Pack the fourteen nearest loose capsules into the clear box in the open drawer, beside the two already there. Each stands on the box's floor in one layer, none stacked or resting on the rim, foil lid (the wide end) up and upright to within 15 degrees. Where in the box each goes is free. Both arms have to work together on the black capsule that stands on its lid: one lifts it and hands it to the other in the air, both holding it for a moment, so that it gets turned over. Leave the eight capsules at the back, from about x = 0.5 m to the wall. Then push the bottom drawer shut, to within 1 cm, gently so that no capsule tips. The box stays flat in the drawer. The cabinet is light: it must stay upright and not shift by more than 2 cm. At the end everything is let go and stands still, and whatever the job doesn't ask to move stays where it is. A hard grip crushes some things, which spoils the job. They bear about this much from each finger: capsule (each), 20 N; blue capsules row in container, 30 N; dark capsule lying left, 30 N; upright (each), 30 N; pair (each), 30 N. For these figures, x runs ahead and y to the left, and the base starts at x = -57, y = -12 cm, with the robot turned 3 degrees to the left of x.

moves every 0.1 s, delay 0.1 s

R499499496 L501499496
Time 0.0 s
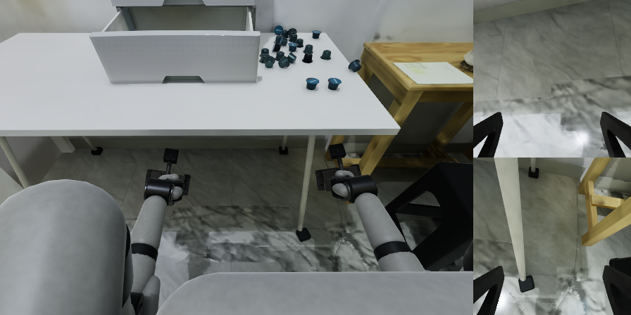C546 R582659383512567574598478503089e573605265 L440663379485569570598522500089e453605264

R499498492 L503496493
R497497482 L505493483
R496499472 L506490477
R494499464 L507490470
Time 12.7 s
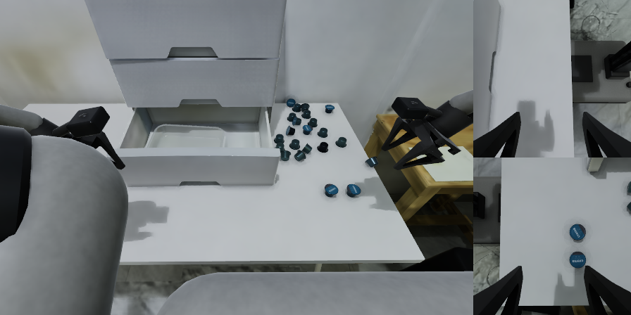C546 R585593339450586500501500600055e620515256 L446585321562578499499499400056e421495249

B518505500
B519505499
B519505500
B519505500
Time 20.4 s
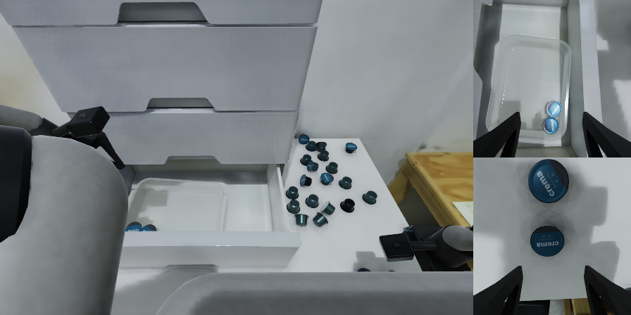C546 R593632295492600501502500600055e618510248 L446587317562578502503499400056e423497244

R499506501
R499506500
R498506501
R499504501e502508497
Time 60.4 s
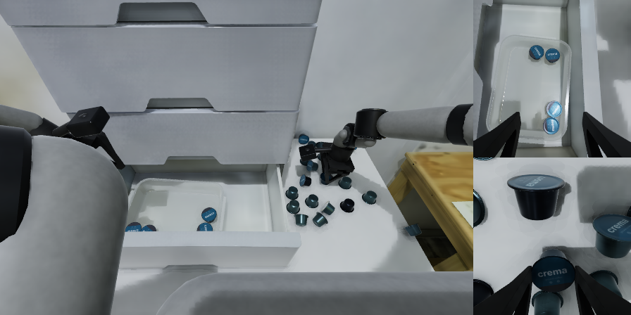C546 R570643366494600501502499600036e594539298 L446587317562578502503499400056e423497244

R501499500500500500495
R501499500500500500495
R501499500500500500495
R500499500500500500508
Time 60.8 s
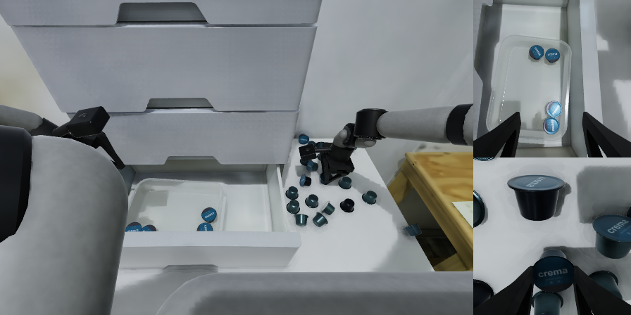C546 R570643366494600501502499600034e594539298 L446587317562578502503499400056e423497244

R500495500 L498499500
R501492500501500500500 L495499500
R501481500504500500500 L490498499
R502470502506500500500 L486499497
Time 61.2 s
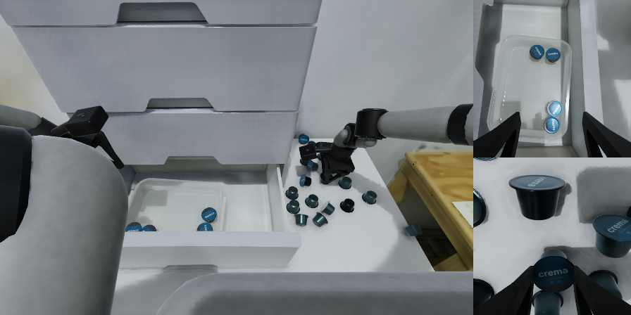C546 R569641366493600503501497600034e595536296 L444586317562579502503500400056e423497244

R503463500507500499500 L485499496500501501500
R504461498508500499500 L485499497
R502471497505500499500 L489499498
R500474490504500499500 L492500497
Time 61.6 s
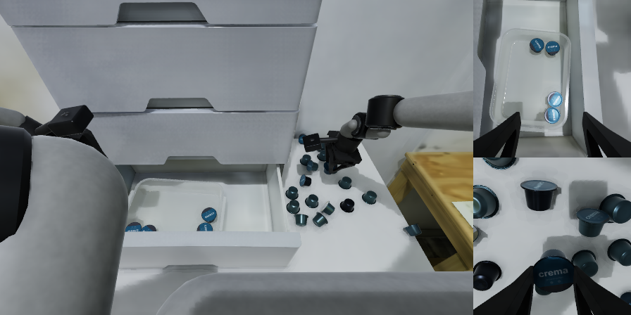C546 R569628366493599512500488599034e600528291 L439586316561579502502501400056e423497244

R495473480505500500500 L495500497
R496478483504500500500 L495501498
R497481483 L497501498
R494483474502501499500 L499501498
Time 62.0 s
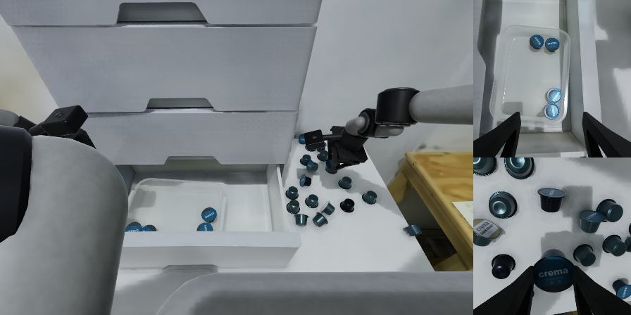C546 R568620360494598518500482598034e603521285 L438586316561579502502501400056e423497244

R489483469502500500500 L499500498
R490483472 L498500498
R492483471502500500500 L498501498
R489485468502500500500e510489479 L499500499
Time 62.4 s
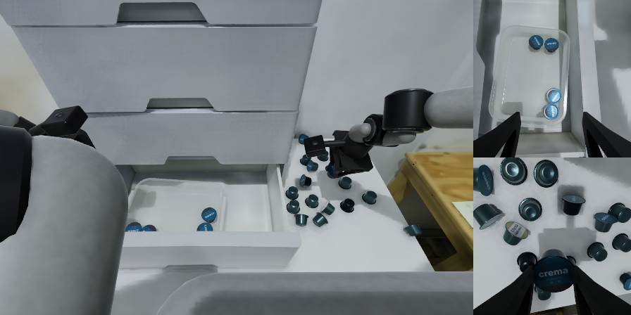C546 R562615347493598520498480598034e606516279 L438586316561579502502501400056e423497244

R495490480e507495486
R495490480
R493487475502500500500
R487484467503499500500
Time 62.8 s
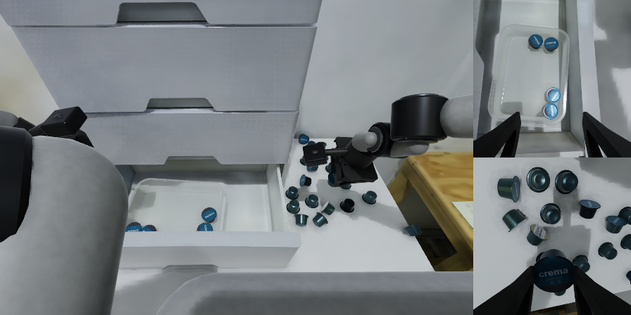C546 R559611337493597522498478597035e608513274 L438586316561579502502500400056e423497244

R494491480
R493490481
R490487475501501499500
R485486468501500500500
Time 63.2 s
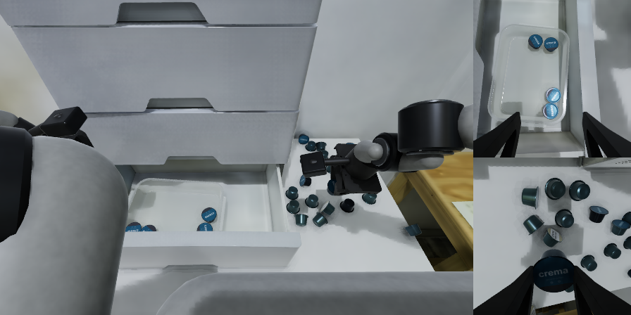C546 R555607327493597524498476597035e609510269 L438586316561579502502500400056e423497244

R481488475502500500500
R476488479
R477491483501500500500
R471493492
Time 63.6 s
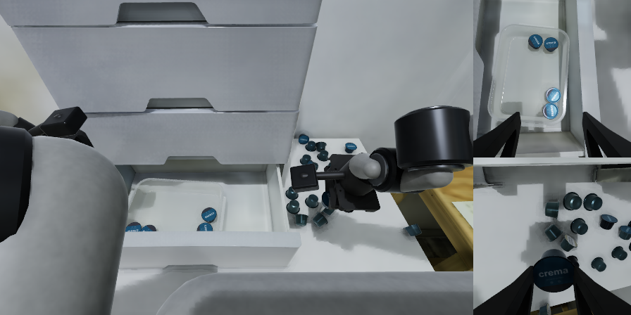C546 R547603319494596527499473596035e608510271 L438586316561579502502500400056e423497244

R467496496501500500500e483502532
R463496495e479501534
R465495500
R466495504501499499500
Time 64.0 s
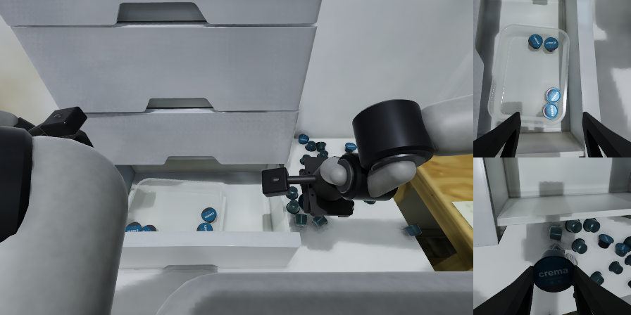C546 R536602317493596528499472596035e602512280 L438586316561579502502500400056e423497244

R461498502
R477501498
R476499500500499500500
R471497502e471499521
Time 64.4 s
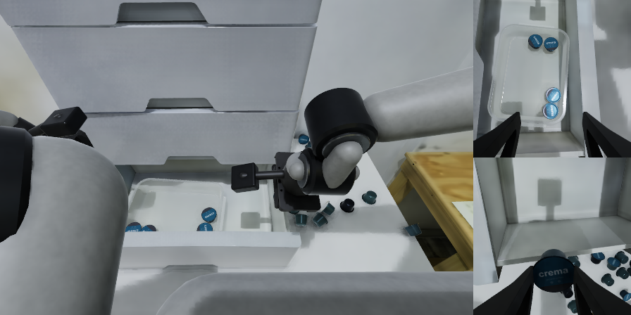C546 R524601319494595530499470595035e592517293 L438586316561579502502500400056e423497244

R460496502501498500500e461494523
R475495502
R477498500
R472498501e456467502
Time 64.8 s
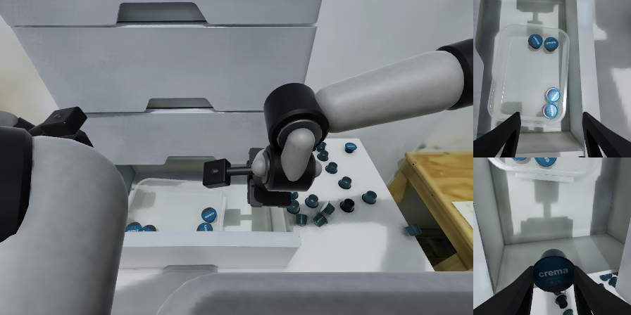C546 R512601320493595530499470595035e580514298 L438586316561579502502500400056e423497244

R461495503502499500500e445460499
R476493502503498499500
R477496501
R474499502e465488499
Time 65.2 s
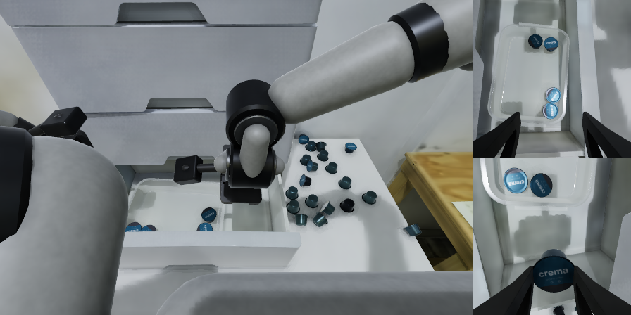C546 R500600321492595532499468595035e565506298 L438586316561579502502500400056e423497244

R463496502501499499500e456487498
R477497499
R478500499
R486500500e484498499 Le499500500
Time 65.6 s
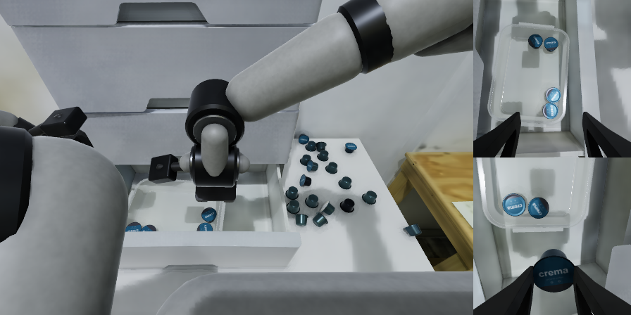C546 R490599323493594534498466594035e554504298 L438586316561579502502500400056e423497244

R477500499500499500500e477500500
R484500497e487505503 Le499500500
R481500499
R479508506
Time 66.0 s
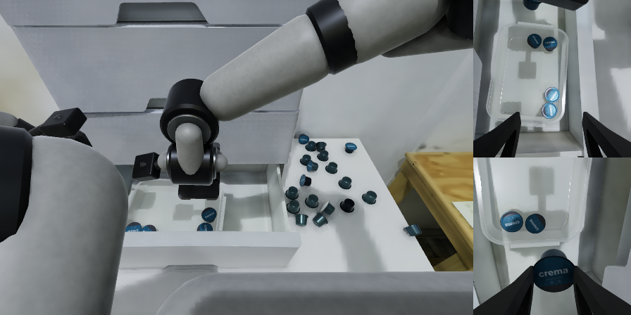C546 R483600324493594534498465594035e547506299 L438586315561579501502500400056e423497244

R472516510500499499500
R482513502
R492517502
R498523507
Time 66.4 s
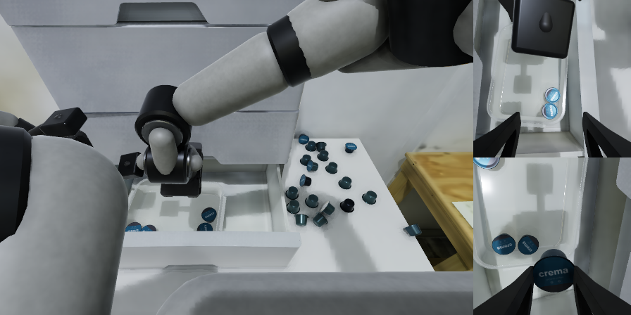C546 R474604328492593536497464593035e540511300 L438586315561579501502500400056e423497244

R498525509
R496515502
R498512501
R500512502e490498496
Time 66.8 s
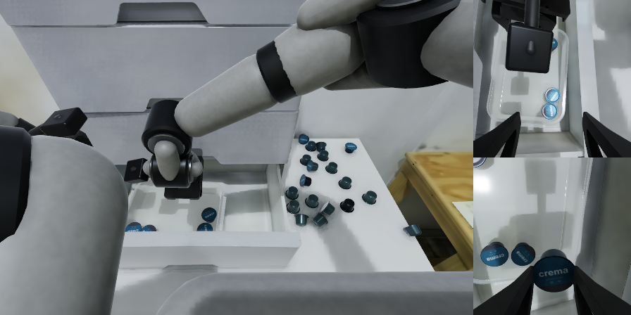C546 R473611331492593535497464593035e538516301 L438586315561579501502500400056e423497244

R502512503e491498496
R500507502
R499506501
R500507500
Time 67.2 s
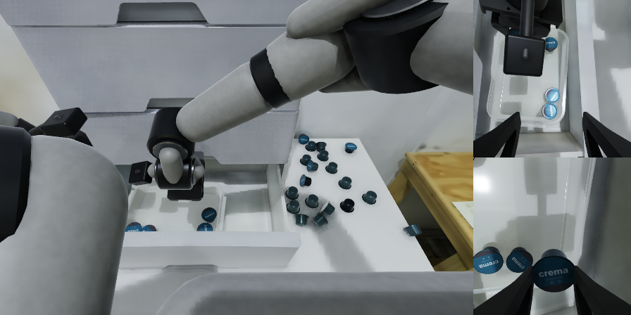C546 R473615334493593536498464593035e536516301 L438586315561579501502500400056e423497244

R501508500
R500507501e493498497
R500507500e493498497
R501503498
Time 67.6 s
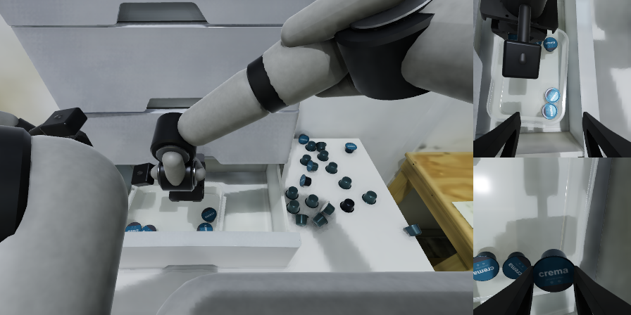C546 R474618335493593535497465593035e535518301 L438586315561579501502500400056e423497244

R500500498
R501500498
R501500498
R501500498
R501500498
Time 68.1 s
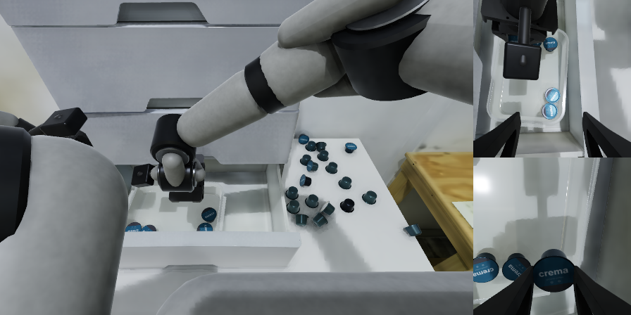C546 R473618334492593535497465594035e534518300 L438586315561579501502500400056e423497244

hold
hold
hold
R501502501
R500506502
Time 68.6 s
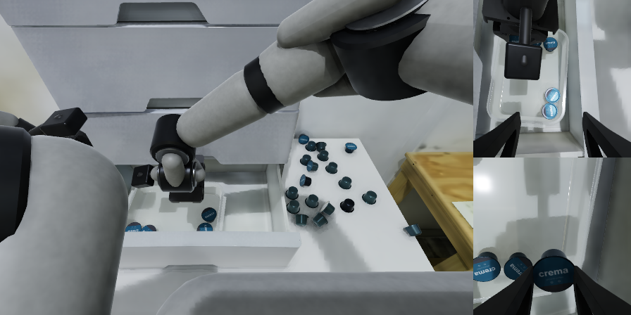C546 R474619334493594534497465594035e534518300 L438586315561579501502500400056e423497244

R499513504
R498519504
R498522504e490513500
R497522505e490514500
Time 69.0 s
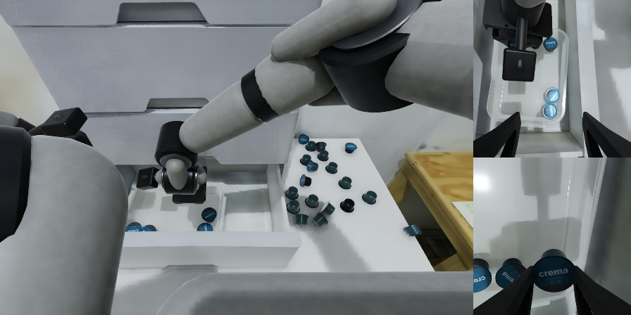C546 R474625338494593535497464593035e532522301 L438586315561579501502500400056e423497244

R496518503
R496517501
R498514502
R498511502
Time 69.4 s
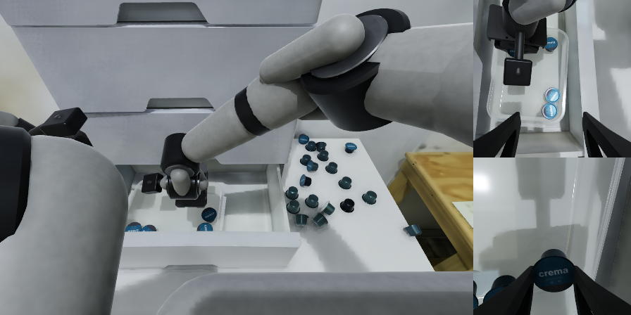C546 R474632340494594535497465594035e529527301 L438586315561579501502500400056e423497244

R498507500
R499505499
R499503499500500500514
hold
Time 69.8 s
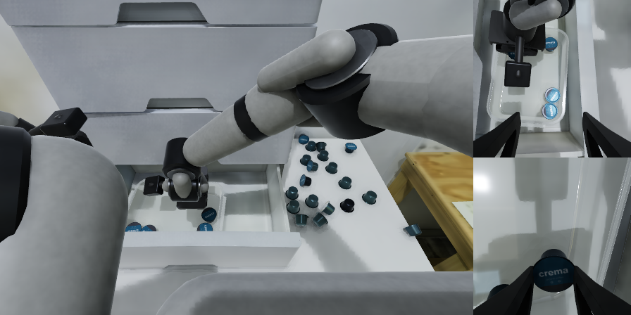C546 R473634340493594535498465594039e529529301 L438586315561579501502500400056e423497244

hold
R500500500500500500495
hold
hold
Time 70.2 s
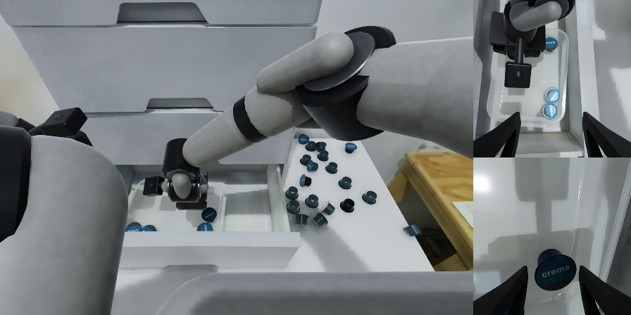C546 R473635340493594534498465594042e529529301 L438586315561579501502500400056e423497244

R500496498
R500492496
R500482492498500499500
R500474490497501499500
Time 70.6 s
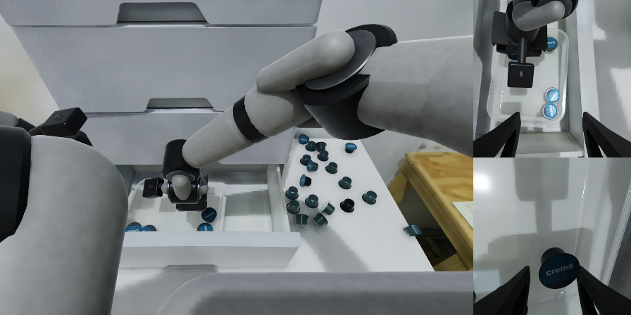C546 R473633338494594533496466594042e529527301 L438586315561579501502500400056e423497244

R500464486496502500500
R502476489497501500500e511484501 Le500499500
R503472490498501499500
R504482493e510491502 Le500499500
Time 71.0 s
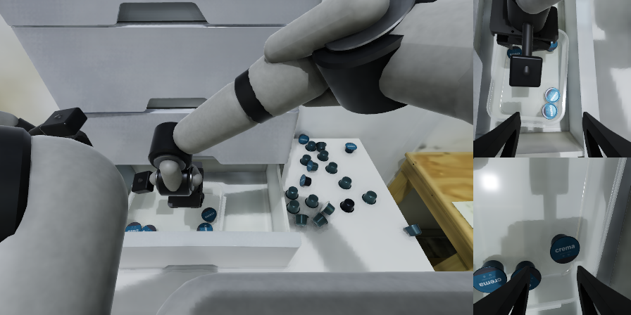C546 R473623333495595529497470595042e531520300 L438586315561579501502500400056e423497244

R500489498e508498503 Le500499500
R503482493498501500500
R505483493e511490501 Le500499500
R504473491498501501500
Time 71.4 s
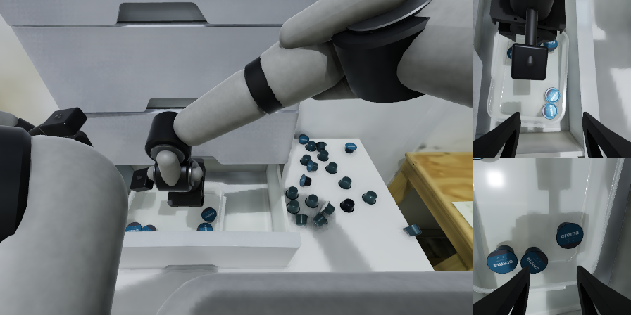C546 R474617329496596527498473596042e536517301 L438586315561579501502500400056e423497244

R518473488497501500500
R527471489497501499500
R536480498498502499500
R537487501498502500500
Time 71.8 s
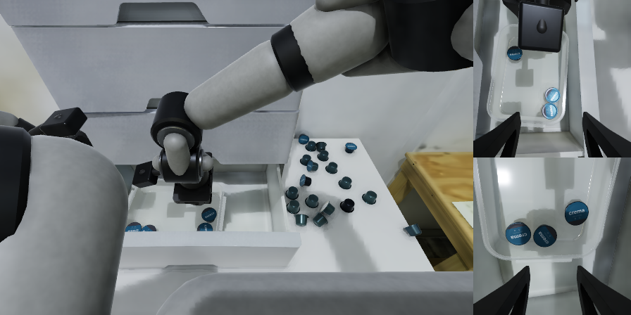C546 R482609325497597523498477597042e543510300 L438586315561579501502500400056e423497244

R536491501498501501500
R536493501498501500500e525480489
R538494501e524480487
R536492502
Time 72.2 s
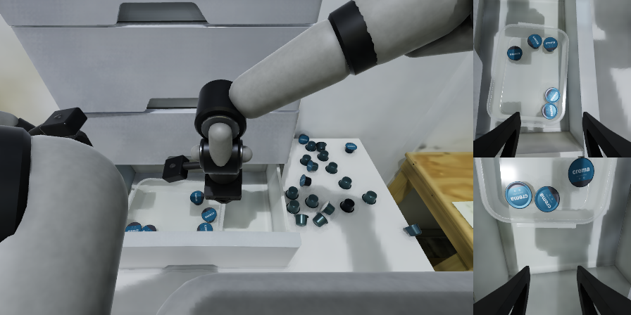C546 R498607325498598519499481598042e555504297 L438586315561579501502500400056e423497244

R524494501
R526496501498501500500
R529495499
R539494500
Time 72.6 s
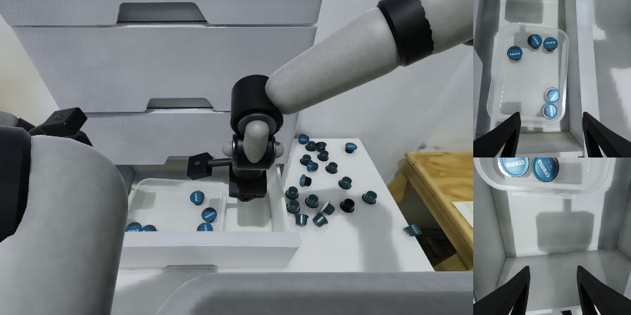C546 R509606325498598518499482598042e564500294 L438586315561579501502500400056e423497244

R525494501
R524495502499501501500
R529498501498500501500
R540498502498501500500
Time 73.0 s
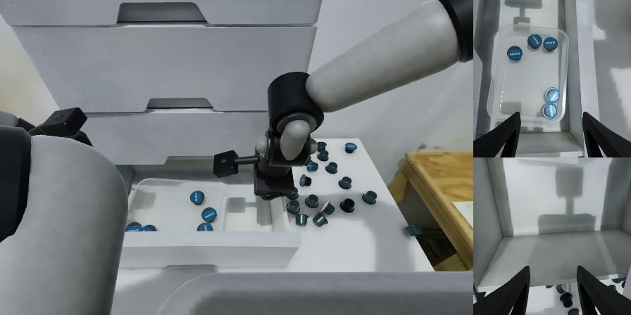C546 R522606326498599516499484599042e572497289 L438586315561579501502500400056e423497244

R523496502
R520499503499501500500
R526504504498500500500
R537506506497501500500
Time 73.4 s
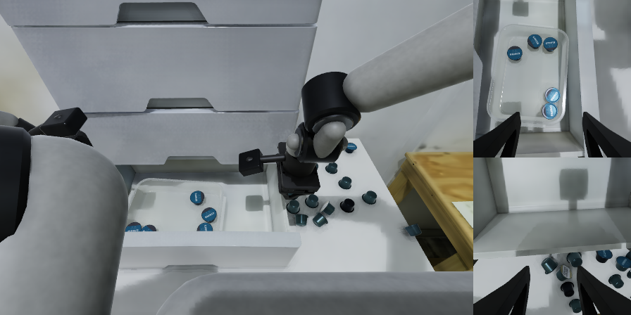C546 R532607326498599514499486599042e578496285 L438586315561579501502500400056e423497244

R522501506
R520502509
R525508510499500500500
R536511512497502499500
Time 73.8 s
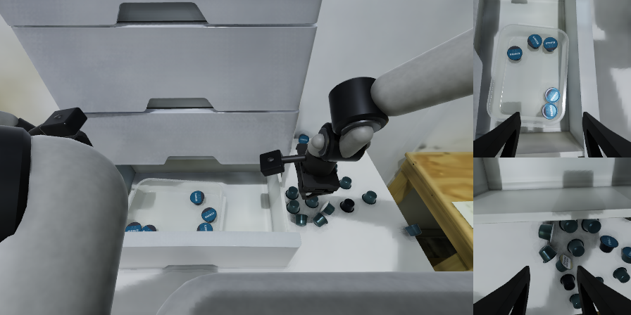C546 R543610330499599512499488599042e582497283 L438586315561579501502500400056e423497244

R522507506497502500500
R519508506
R524511509498500501500e516511500
R535515510497502500500e519514500
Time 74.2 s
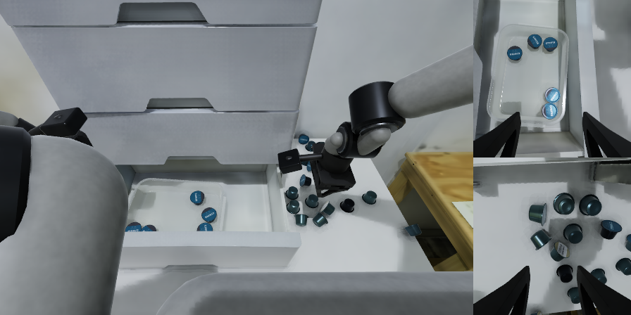C546 R553615334500600509499491600042e586499283 L438586315561579501502500400056e423497244

R524509506497502500500
R519507507
R524510509498500501500
R534514510497502500500
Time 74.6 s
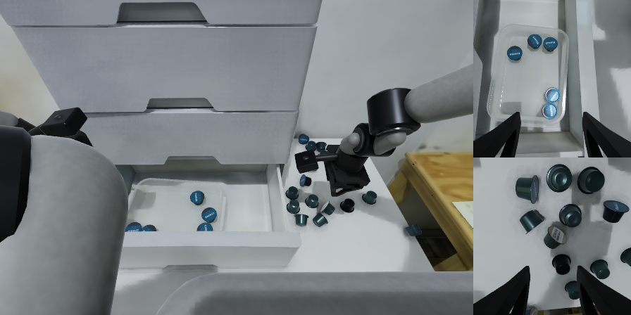C546 R562619339499600507500493600042e590504284 L438586315561579501502500400056e423497244

R524510505497502500500e513512500
R520511505497501500500e513513501
R523514508
R526515508498501500500
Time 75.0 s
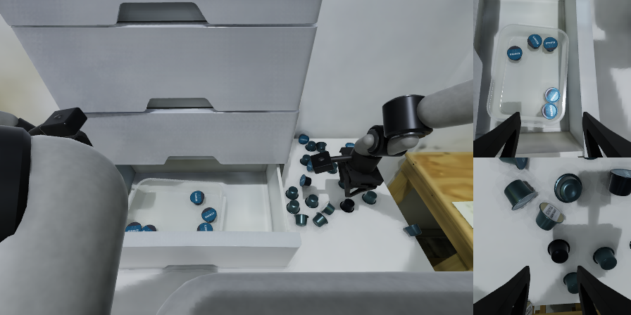C546 R573625342501600503501497600042e594509285 L438586315561579501502500400056e423497244

R520515505
R512515504498500501500
R508514503
R504509504
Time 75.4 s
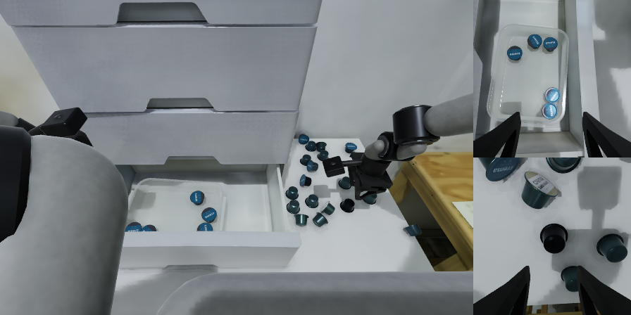C546 R582631343502600501503499600042e595514287 L438586315561579501502500400056e423497244

R499507503
R498507503e504508502
R497506503e504508502
R500506501
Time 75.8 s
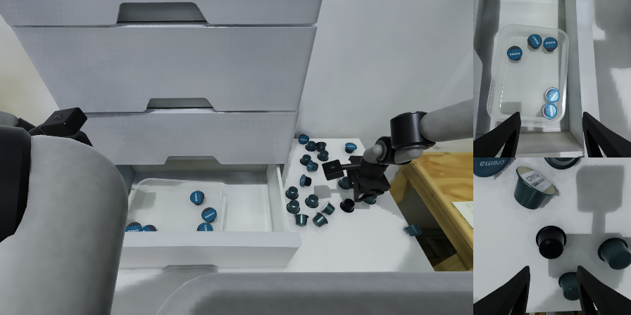C546 R580635344500600501501499600042e596517289 L438586315561579501502500400056e423497244

R503505499
R502503502
R499503504
R499501504
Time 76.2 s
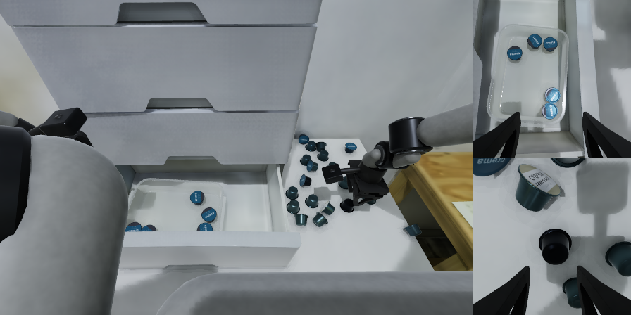C546 R582638343501600500502500600042e596519289 L438586315561579501502500400056e423497244

R498499504
R497497504
R498497504
R497497504
R497497504
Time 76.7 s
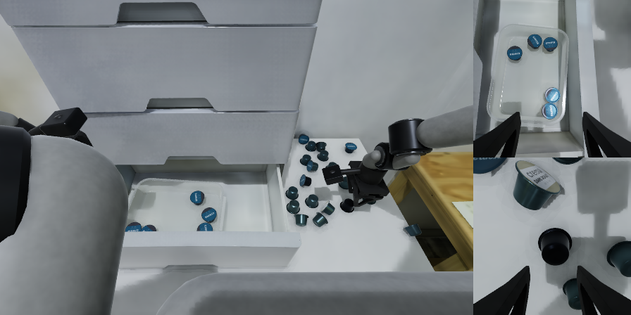C546 R582638343501600500502500600042e596519289 L438586315561579501502500400056e423497244

R498498503
R499498502
hold
hold
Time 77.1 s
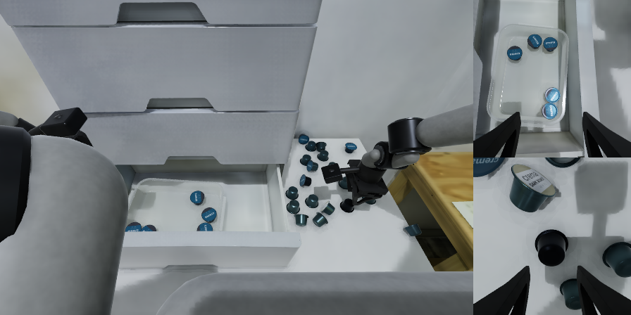C546 R581638344500600501502499600042e596520290 L438586315561579501502500400056e423497244

hold
R499501500
R499503500
R499508499
R500510500
R499509499
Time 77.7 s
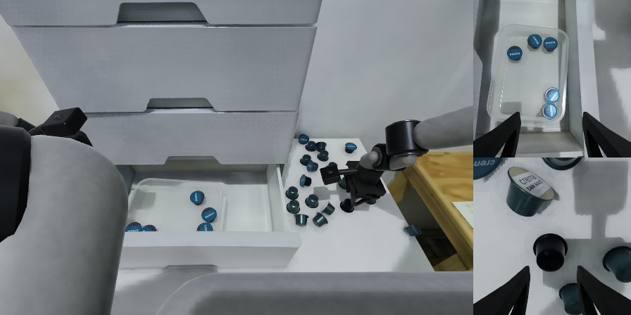C546 R581641344500600501502499600042e596521290 L438586315561579501502500400056e423497244

R499506499
R500506500
R501506500
R500506500
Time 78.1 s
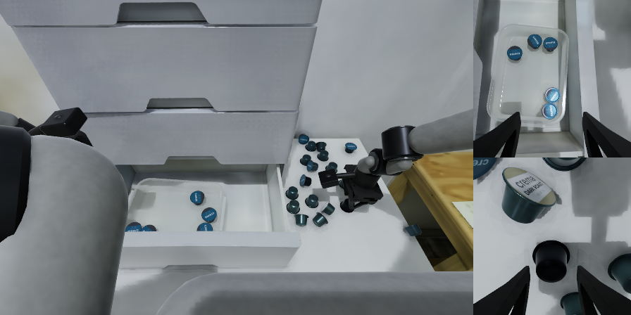C546 R581643344501600501502499600042e595523292 L438586315561579501502500400056e423497244

R499504500
R500504500
R500502500499500500495
R500500500499500500495
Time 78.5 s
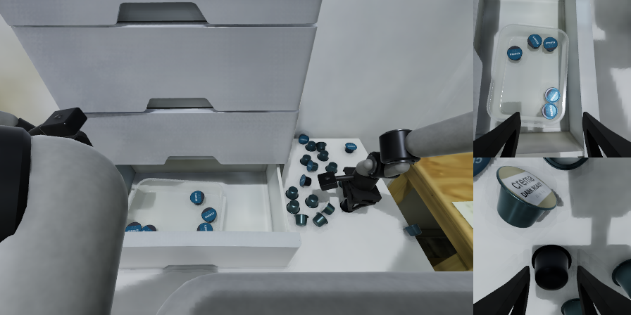C546 R581645344501600501502499600040e595525292 L438586315561579501502500400056e423497244

R499499500500500500495
R500499499499500500495
R500500499499500500495
R500500499499500500495
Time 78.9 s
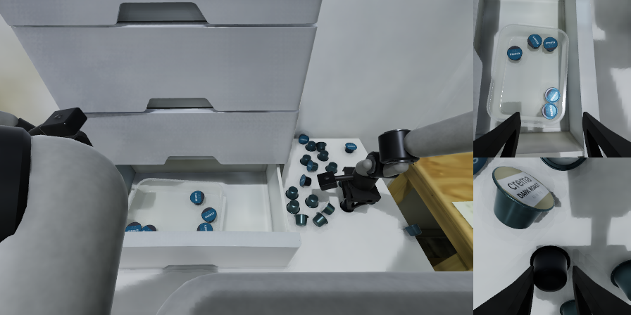C546 R581645344501600501502499600032e595525292 L438586315561579501502500400056e423497244

R500500498500500500495
R500499499500500500495
R500499500500501500495
R501499500500501500495
